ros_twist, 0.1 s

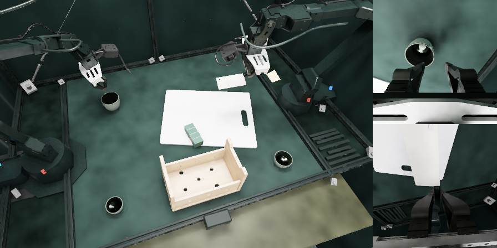R 56 -250 168, 9 -3 -100, 99 -13 9, 12. L 234 250 96, 6 -23 -97, 97 23 1, 40. Camera -461 150 705, 56 -19 -81, -31 -95 1

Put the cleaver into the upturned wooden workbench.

right_twist: {linear: {x: -0.072, y: 0.076, z: 0.006}, angular: {x: -0.01, y: -0.04, z: 0.00}}
right_gripper: {position: 0.000}
left_twist: {linear: {x: 0.000, y: 0.000, z: 0.000}, angular: {x: 0.00, y: 0.00, z: 0.00}}
left_gripper: {position: 0.039}
